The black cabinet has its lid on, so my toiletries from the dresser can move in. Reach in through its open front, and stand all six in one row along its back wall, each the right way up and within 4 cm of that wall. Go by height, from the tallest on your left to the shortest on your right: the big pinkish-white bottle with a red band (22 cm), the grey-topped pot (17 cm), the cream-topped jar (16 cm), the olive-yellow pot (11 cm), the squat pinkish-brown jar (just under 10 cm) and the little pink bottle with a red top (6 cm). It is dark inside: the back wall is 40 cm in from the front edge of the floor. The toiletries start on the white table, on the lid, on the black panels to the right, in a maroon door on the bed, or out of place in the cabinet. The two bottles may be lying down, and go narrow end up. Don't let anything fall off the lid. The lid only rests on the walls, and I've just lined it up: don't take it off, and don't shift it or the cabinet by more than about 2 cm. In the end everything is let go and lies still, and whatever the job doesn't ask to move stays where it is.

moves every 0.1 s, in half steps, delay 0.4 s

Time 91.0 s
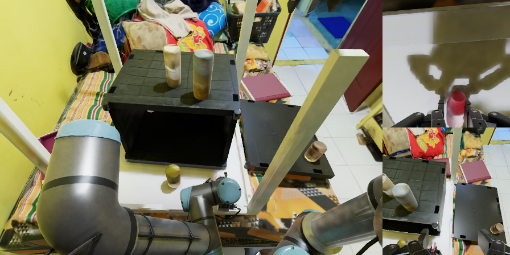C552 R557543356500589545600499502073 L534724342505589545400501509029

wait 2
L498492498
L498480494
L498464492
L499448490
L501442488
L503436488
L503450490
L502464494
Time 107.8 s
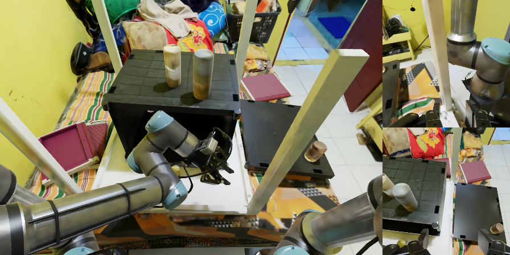C552 R557543356500589545600499502072 L534662321574560471462503408041

L668412594496496492500
L686408601494496492500
L698406605494496492500
L707406606492496492500
L710408604491496490500
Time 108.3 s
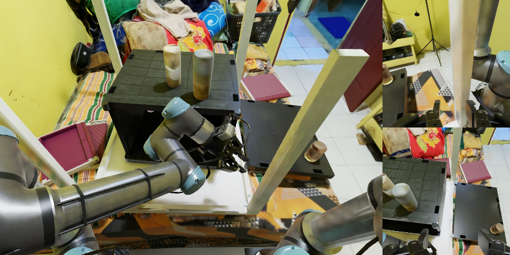C552 R557543356500589545600499502072 L549653330576558471463502407041

L710414600491496490500
L706420596491496490500
L699430589491496490500
L689438579491496490500
L674448570491496490500
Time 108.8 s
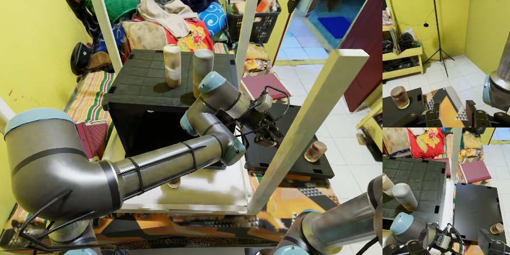C552 R557543356500589545600499502072 L579639346579554471465500406041

L660458561491496490500
L643466552492496492500
L627474541492498492500
L608482534492498494500
L592488525494498494500
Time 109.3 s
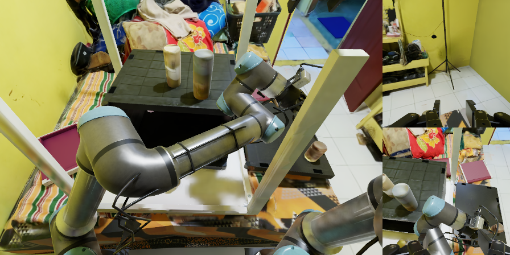C552 R557543356500589545600499502072 L608628359582548470467498406041

L573494518494498494500
L557498513
L541500508
L526502506
L514504503
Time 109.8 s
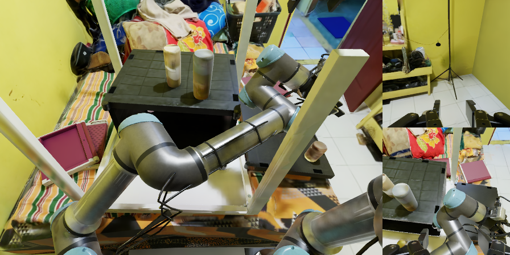C552 R557543356500589545600499502072 L627623365585544470468496405041

L508504502
L504504502
L502504502
L502504502
L502506502
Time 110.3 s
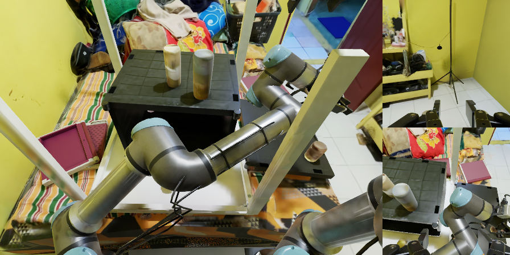C552 R557543356500589545600499502072 L632622366585542470469495405041

L502506502
L502506500
L504522506
L515566517498496502500
L526634535498490502500
L535708552496484504500
L536774562496480504500
L527730551496482504500
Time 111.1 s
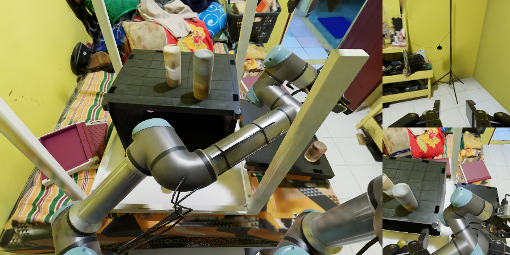C552 R557543356500589545600499502072 L633623366586542470469495405041

L517758551496480504500
L505772546494478502500
L500718536496482502500
L490724531494482502500
L483704525496484502500
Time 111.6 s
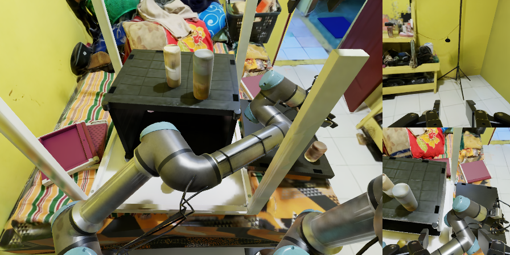C552 R557543356500589545600499502072 L638651373587543475476493403041

L481670519496486502500
L485624513498490502500
L488578509498494500500
L492546506
L496526504
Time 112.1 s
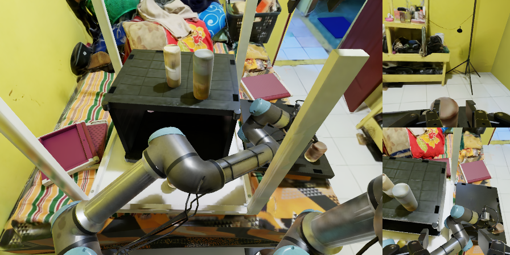C552 R557543356500589545600499502072 L638685378588543482485491402041

L496516504
L498510502
L498508502
L498508502
L498508502
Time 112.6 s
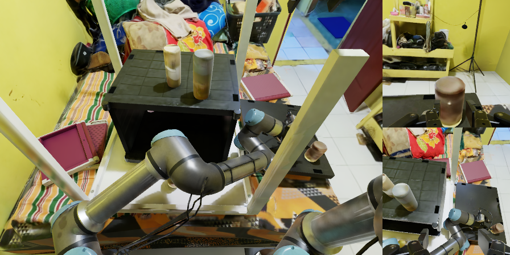C552 R557543356500589545600499502072 L636696379589543485488490401041

L510510499500500502540
L522512499500500502540
L530512496500500502540
L538512494500500500540
L542512494500500500534
L544512493500500500519
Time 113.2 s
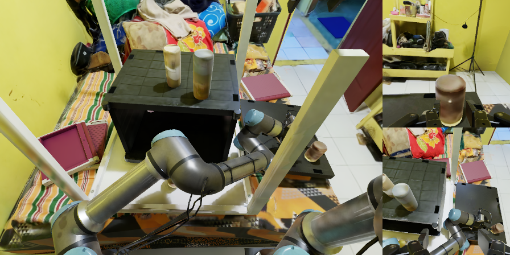C552 R557543356500589545600499502072 L636697379589543485488489401041

L536510494500500500507
L538510494500500500507
L540510494
L540512492
L542512492
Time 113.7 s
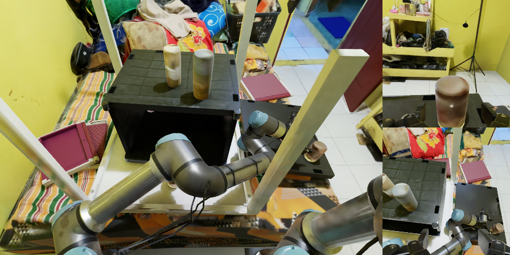C552 R557543356500589545600499502072 L642699379589544485488489401084

L542514492
L534510492
L532510494
L532508494
L530508494
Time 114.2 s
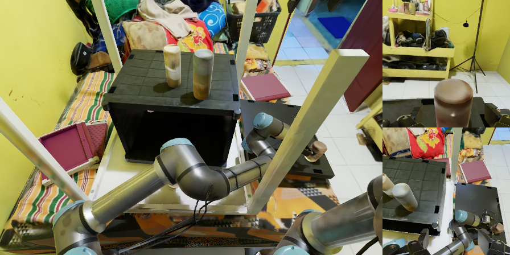C552 R557543356500589545600499502072 L647701378589544485488489401088

L530508494
L526506494
L522506495
L518504495
L516504495
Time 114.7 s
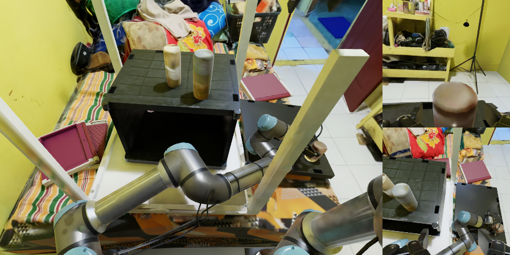C552 R557543356500589545600499502072 L652703377589544485488489401088

L512502495500500500460
L508500498500500500460
L506498498500500500460
L504498498
L502498498500500500460
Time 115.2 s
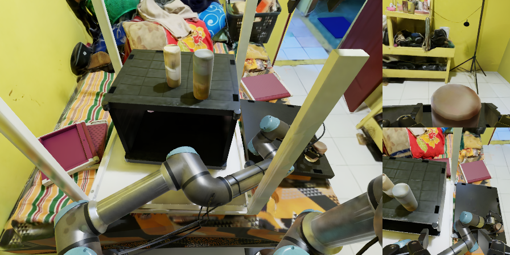C552 R557543356500589545600499502072 L655705377589544485488489401088

L502498498500500500460
L502498498500500500460
L502498498500500500460
hold
hold
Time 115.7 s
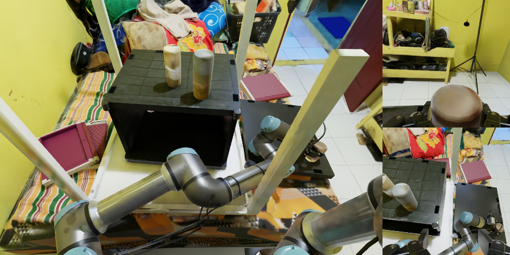C552 R557543356500589545600499502072 L655705377589544485489489401065

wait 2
L498484500
L494472502
L492456506
L488442509
L490450509
L492462506
L494476504
L496484504
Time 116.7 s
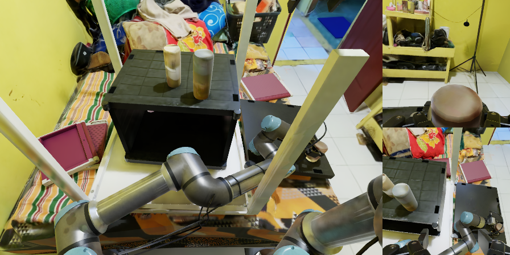C552 R557543356500589545600499502072 L655703376589544485489489401065

L496488504
L496490504
L498492502
L498492502
L498492502
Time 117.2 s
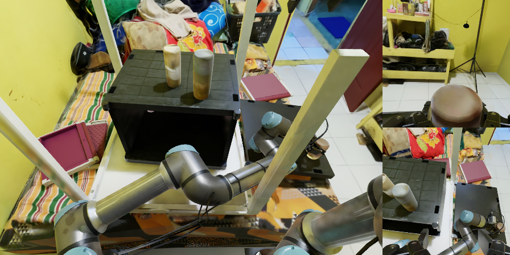C552 R557543356500589545600499502072 L655698377589544485489489401065

L494472504502502500490
L482418507504504504490
L460342508507508510490
L428262504509512514490
L436292502507512512490
L403248492509514516490
L423312490507510512490
L393278478507514514490
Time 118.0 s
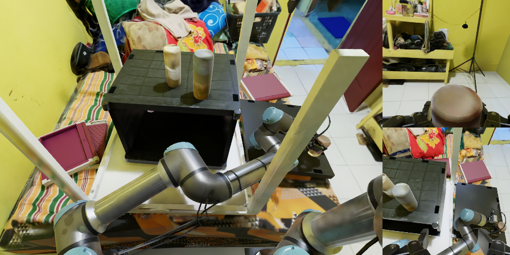C552 R557543356500589545600499502072 L653690378588546484487490401065

L368262466507516514490
L388308470505512512490
L380314463505512510490
L400356468502510508490
L426398476502508506490
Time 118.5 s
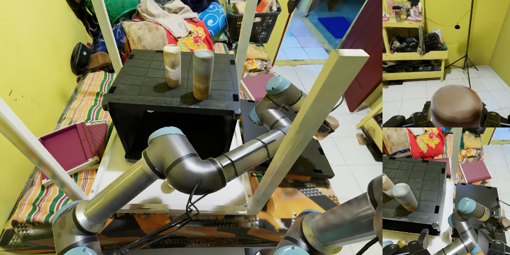C552 R557543356500589545600499502072 L642660377583552481482493402065

L451434485
L473464492
L486482497
L492490498
L496494500
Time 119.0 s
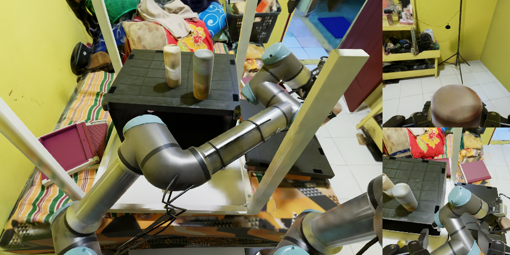C552 R557543356500589545600499502072 L625631372579557477476494403065

L496496500
L498496500
L498496500
L496496500
L490496499500500498490
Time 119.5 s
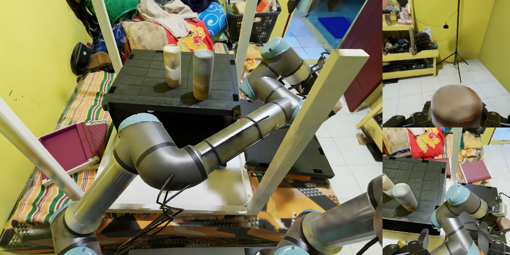C552 R557543356500589545600499502072 L623628371578558476475494403065

L482496495502500496490
L469494490504500494490
L455494485503500490490
L438496476505500488490
L422498468505500486490
L405502459507500486490
L387506449507500484490
L372510439509500483490
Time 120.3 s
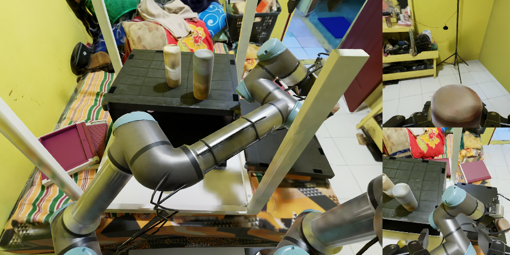C552 R557543356500589545600499502072 L620628370579556476475495403065

L358516428509500481490
L343522419509500481490
L335528411509500481490
L328532404509500481490
L326536400509500481490
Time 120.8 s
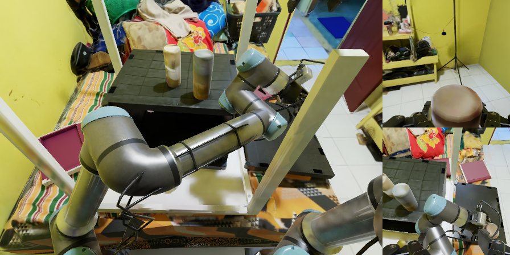C552 R557543356500589545600499502072 L605629363583551478474500403065

L328538400509500483490
L334538404509500485490
L348538409509500485490
L365534420507500488490
L390528432505502490490
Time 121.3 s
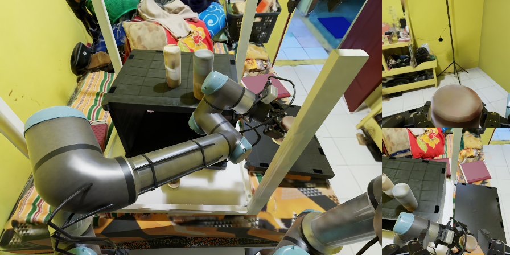C552 R557543356500589545600499502072 L581633350588544480475507404065

L419520451504502494490
L448512467
L469508482
L483504491
L492502496
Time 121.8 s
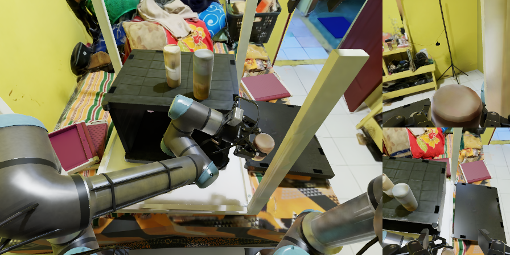C552 R557543356500589545600499502072 L560638337590539482475513404065

L496500498
hold
hold
hold
hold
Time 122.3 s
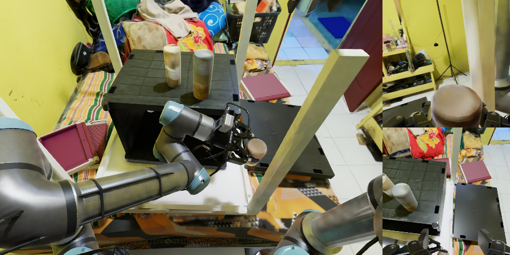C552 R557543356500589545600499502072 L555640334591538482475514404065

hold
L489534525500492502490
L457620579499476512490
L404728640499454524490
L409714628497458522490
L426668599499468518490
L386704609497460522490
L350730613496454526490
L367696594497460524490
L372674578497464522490
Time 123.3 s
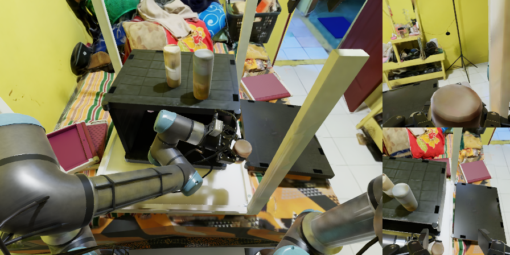C552 R557543356500589545600499502072 L547658346590543494487513402065

L413614547497476514490
L446572529499484510490
L471540516498492506490
L486522507
L494512504
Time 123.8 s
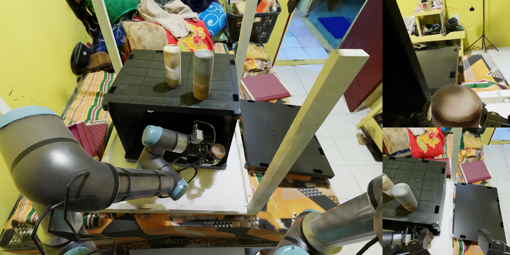C552 R557543356500589545600499502072 L529687361584553511505511401065

L496508502
L498506500
L498506500
L500504500
L500504500
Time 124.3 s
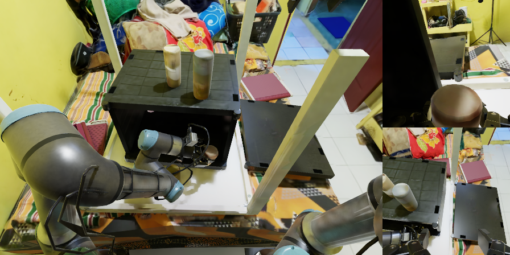C552 R557543356500589545600499502072 L524693363582556514510511401065

L503504516500496500490
L513508559498486498490
L527512625498472496490
L540518698498454494490
L542526766495438490490
L533522724496448492490
L523528759495440488490
L510536782495434484490
L503530728497446486490
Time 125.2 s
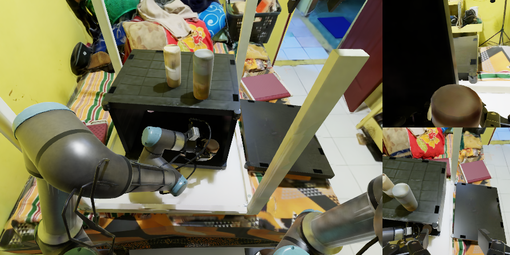C552 R557543356500589545600499502072 L527694376580555522520510403065

L489538751497440482490
L475542752497438478490
L463546753499436476490
L455544729499440476490
L458536679499452480490
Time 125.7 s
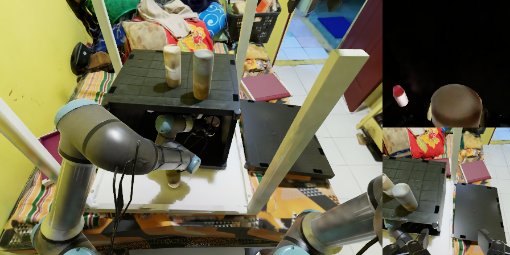C552 R557543356500589545600499502072 L530698415573551545550506413065

L469526618499468486490
L480518569500482492490
L490512537500490496490
L495508518
L498506508
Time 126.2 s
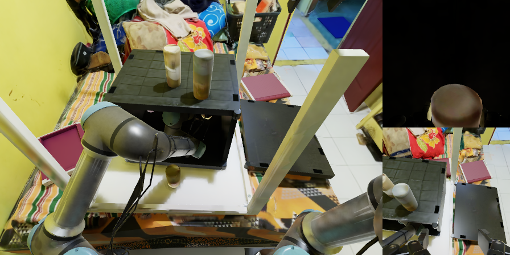C552 R557543356500589545600499502072 L526704449562544565574498432065

L500504504
L500504502
hold
hold
L502506502
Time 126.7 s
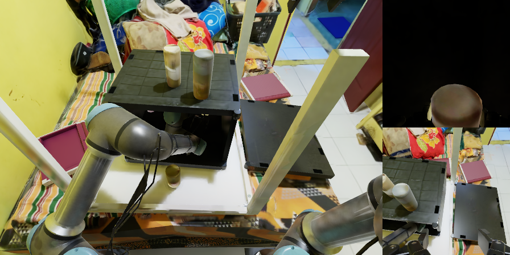C552 R557543356500589545600499502072 L524705455559542569577496437065

L502506500
L502508500
L502508500
L502508500
L502508500
L502508500
L502508500
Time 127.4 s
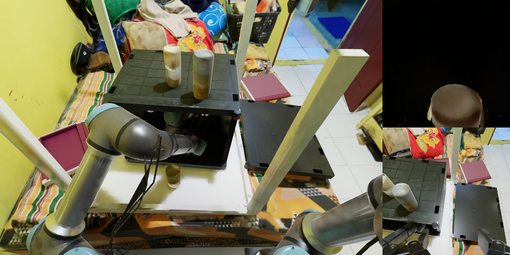C552 R557543356500589545600499502072 L524706456558542569578496437065

L502506500
L502506500
L502506500
L500508498
L500508498
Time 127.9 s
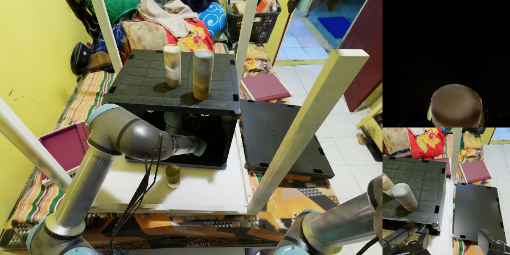C552 R557543356500589545600499502072 L524707456558542569578496437065

L500508498
L500508498
L500510498
L500510498
L502510498
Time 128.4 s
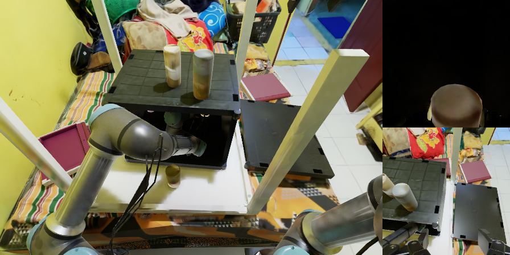C552 R557543356500589545600499502072 L524708456558542569578496437065

L502510498
L502508498
L502508498
L500500500
hold
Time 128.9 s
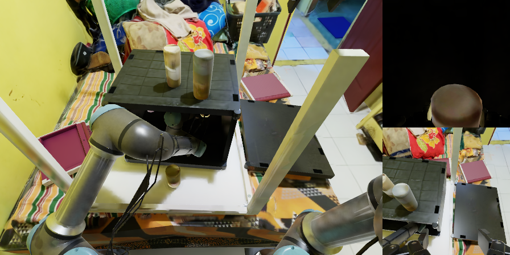C552 R557543356500589545600499502072 L524710456558542569578496437065

hold
hold
L500500500500500500514
L500500500500500500512
L500500500500500500512
L500500500500500500512
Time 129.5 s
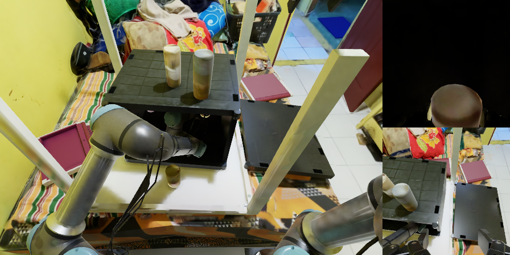C552 R557543356500589545600499502072 L524710456558542569578496437065

L500500500500500500510
hold
hold
hold
L496498492496496500500
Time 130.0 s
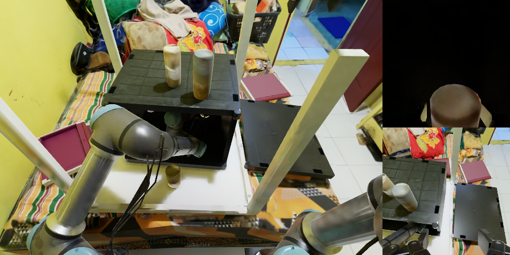C552 R557543356500589545600499502072 L524710456558542569578496437077

L480496473486484503500
L457492444474468506500
L424484406464452508500
L388480370461436512500
L352476340461428516500
L332474328467426518500
L330474334475432519500
L358478366485446517500
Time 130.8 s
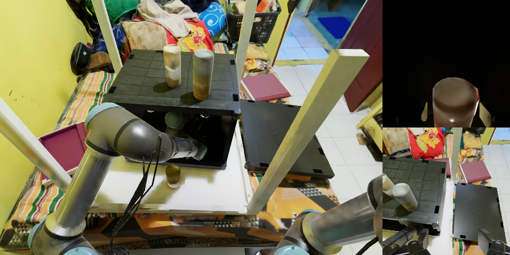C552 R557543356500589545600499502072 L519709450550550571584492447077

L400484408491464513500
L439490443496478508500
L466494470498490504500
L483496485
L492498492
